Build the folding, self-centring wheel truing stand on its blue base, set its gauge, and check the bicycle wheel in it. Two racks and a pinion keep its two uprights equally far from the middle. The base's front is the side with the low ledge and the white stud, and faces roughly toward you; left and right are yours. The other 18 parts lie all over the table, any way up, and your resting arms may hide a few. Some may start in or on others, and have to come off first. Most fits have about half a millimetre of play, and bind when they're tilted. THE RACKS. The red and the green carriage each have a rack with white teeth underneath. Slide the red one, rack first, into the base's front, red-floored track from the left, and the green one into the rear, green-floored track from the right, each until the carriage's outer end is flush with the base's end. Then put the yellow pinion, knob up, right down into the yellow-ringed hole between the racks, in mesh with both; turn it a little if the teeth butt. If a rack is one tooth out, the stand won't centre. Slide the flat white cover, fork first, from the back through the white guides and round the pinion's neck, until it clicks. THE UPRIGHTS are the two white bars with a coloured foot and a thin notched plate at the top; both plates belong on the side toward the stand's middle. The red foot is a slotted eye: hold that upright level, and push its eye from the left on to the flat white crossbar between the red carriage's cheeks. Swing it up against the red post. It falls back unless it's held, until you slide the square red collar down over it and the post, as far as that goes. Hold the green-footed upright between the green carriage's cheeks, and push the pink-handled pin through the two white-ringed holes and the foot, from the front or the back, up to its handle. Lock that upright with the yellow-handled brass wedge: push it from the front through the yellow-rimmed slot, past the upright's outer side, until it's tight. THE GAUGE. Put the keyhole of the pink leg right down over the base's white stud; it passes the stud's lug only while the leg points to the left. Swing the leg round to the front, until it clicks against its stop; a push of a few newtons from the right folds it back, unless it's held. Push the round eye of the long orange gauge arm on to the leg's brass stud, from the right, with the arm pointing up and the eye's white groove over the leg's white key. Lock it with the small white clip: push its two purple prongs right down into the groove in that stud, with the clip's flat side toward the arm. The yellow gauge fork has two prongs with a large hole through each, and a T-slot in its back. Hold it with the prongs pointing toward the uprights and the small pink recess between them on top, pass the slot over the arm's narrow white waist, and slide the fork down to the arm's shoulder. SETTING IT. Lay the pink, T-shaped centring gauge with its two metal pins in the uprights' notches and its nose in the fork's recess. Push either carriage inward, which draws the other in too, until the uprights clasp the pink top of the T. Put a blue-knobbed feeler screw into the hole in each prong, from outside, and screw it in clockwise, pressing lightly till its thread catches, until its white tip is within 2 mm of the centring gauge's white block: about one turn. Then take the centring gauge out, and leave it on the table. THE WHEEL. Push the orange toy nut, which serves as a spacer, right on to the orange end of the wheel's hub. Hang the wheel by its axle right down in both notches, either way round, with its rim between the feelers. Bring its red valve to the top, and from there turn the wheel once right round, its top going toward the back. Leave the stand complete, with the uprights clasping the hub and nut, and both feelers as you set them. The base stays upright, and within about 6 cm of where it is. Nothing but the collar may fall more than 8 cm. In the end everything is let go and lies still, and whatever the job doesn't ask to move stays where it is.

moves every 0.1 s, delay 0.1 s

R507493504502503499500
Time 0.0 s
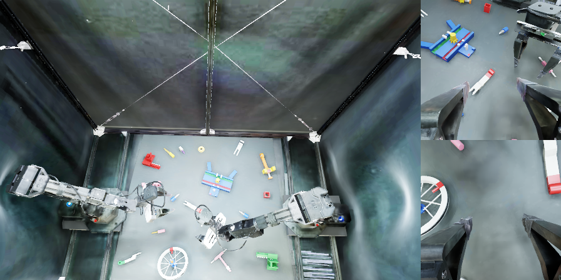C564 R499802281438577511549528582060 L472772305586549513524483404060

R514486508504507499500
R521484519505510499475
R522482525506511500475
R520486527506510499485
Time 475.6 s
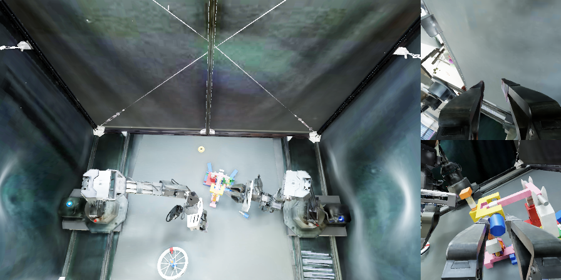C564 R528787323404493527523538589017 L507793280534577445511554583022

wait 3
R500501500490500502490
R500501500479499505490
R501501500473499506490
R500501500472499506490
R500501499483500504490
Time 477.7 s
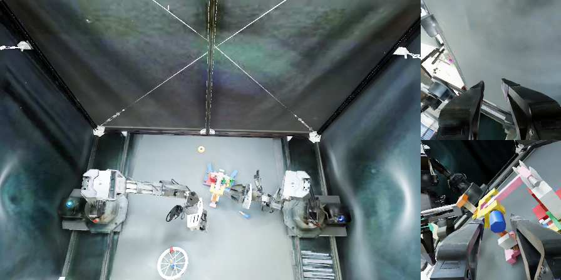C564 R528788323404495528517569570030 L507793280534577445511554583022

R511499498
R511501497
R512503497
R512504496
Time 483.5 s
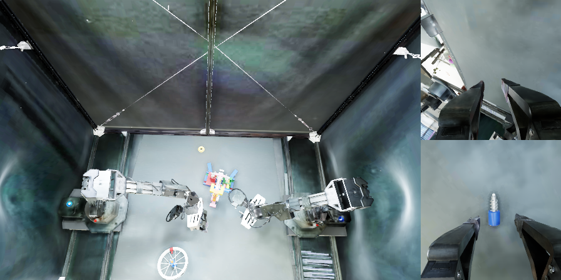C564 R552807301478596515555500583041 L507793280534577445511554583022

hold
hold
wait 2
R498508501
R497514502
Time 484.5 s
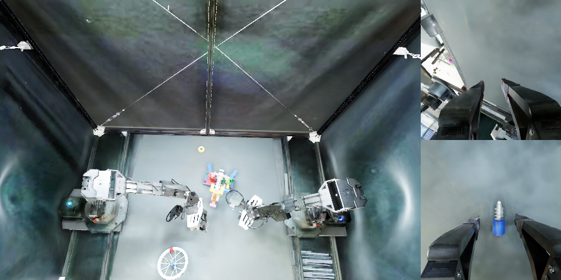C564 R550811300477596515554500584041 L507793280534577445511554583022

R501511504
R502511504
R503509504
R503508504
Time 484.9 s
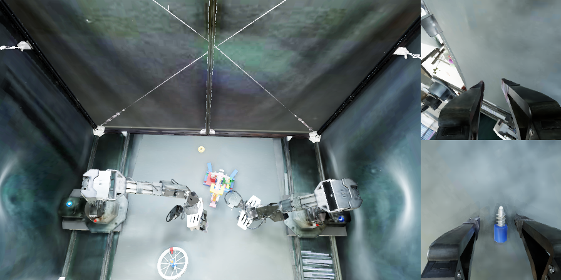C564 R549814301476596515553500585041 L507793280534577445511554583022

R502509504
R504508504
R505505504
R505503503
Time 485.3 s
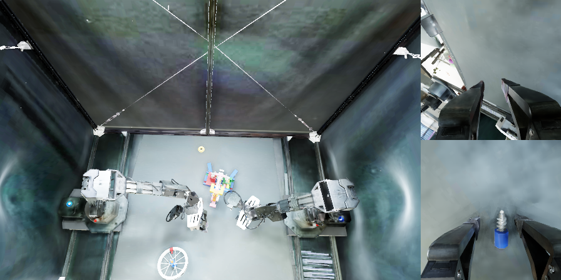C564 R548816301476596515553500585041 L507793280534577445511554583022

R505503503
R506503503500503498500
R506503503500503498500
R505502503
R504502502
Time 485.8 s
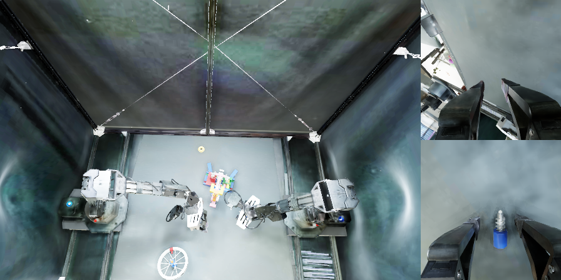C564 R549816302477596515555500584041 L507793280534577445511554583022

R503501501
R502501500
hold
hold
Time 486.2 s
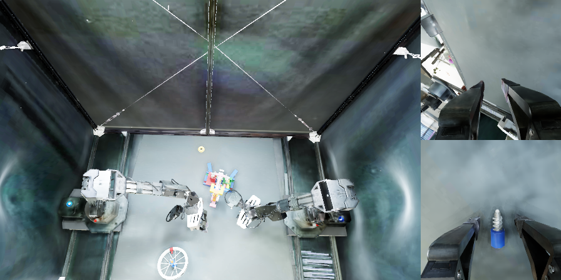C564 R549816302478596515556499583041 L507793280534577445511554583022

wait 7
R499500500500500501460
R500500500500500500460
R500500500500499500473
R499500500500499500489
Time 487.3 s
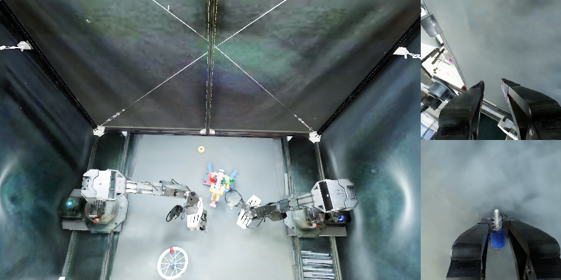C564 R549816302478596515556500583011 L507793280534577445511554583022

R500500500500499500489
R500500500500500500489
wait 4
R500495500 L498497501503502497500
R500491500 L497494502507503495500
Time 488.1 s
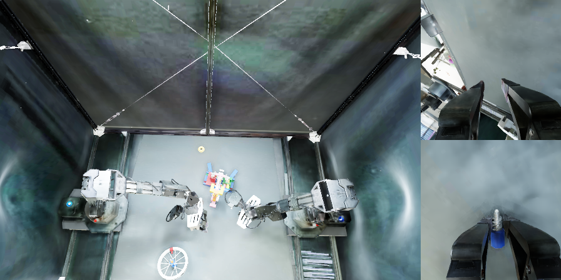C564 R550816302478596515556500583011 L507793280534577446511554583022

R499481500 L494490502511504491500
R496472500 L492488499514505488500
R493473499501496503490 L490489495516506487505
R492479499502491503490 L490490495516507486505
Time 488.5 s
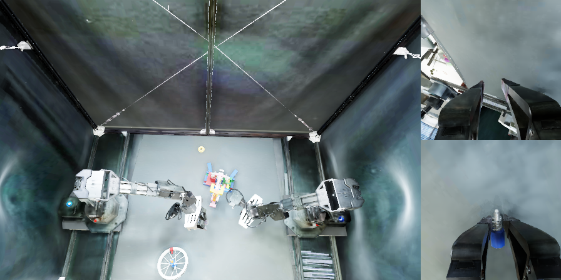C564 R551811302480597515554498584011 L506790282542579456520539590024

R491482496504485502490 L490492497516507486505
R490481494505482502490 L491494498517507487500
R489481491506479502490 L491495500517507487500
R488481491506479502490 L491497500517507486500
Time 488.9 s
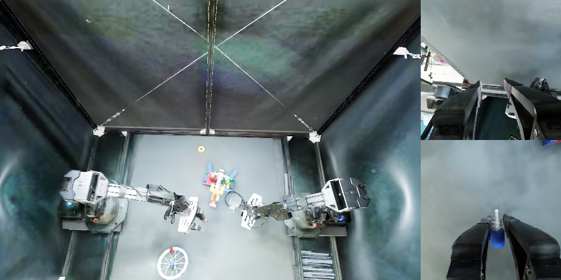C564 R551807301478596517536492593011 L504787283553579468531517594028

R488481491506479502490 L492498503517506486500
R487481490506479502490 L493499504517507486500
R487482490506479501490 L493500505517507486500
R487483489507479501490 L494502508517507487500
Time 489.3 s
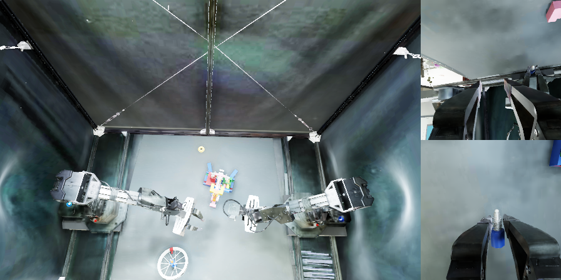C564 R549803299475595518511484598011 L503786285564574479537493593028

R487483489507479501490 L494503509517507487500
R486482488507479501490 L495503510517507486500
R486483489507479501490 L497505511517507486500
R485482489506480501490 L498505512517507486500
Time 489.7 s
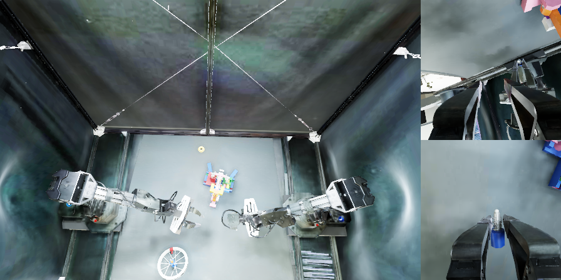C564 R547799296473594520485476596011 L502786290575565489539470587028

R485483489507480500490 L499507513517508486500
R486483489507480500490 L501510513517507487500
R485484488508480500490 L505513513518506488500
R486486489508480499490 L507516512518506488500
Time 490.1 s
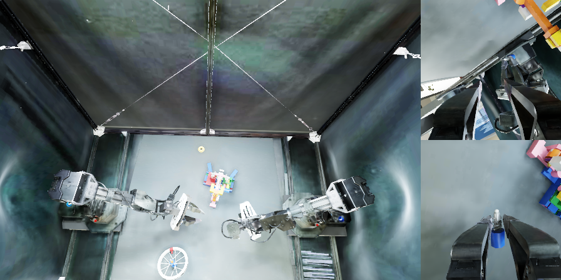C564 R545796293471593521461468587011 L504786294585553495538447576028

R485486489508480499490 L504513507511504493500
R486487490508481498490 L500510504506503497500
R486488490508481498490 L497508501503502500500
R486489491508481497490 L496508500
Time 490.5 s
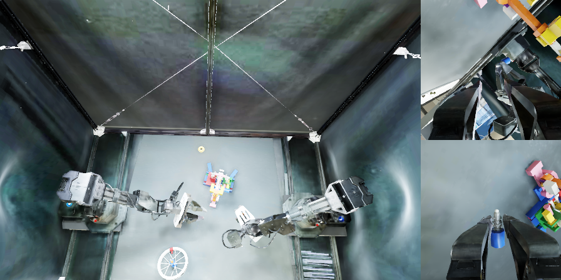C564 R542793291470592524440462571011 L506788296589546497535438570028

R485489491508481497490 L496508499
R486489492509481497490 L497507499
R485489491509481497490 L497506499
R485489492509481497490 L498503499
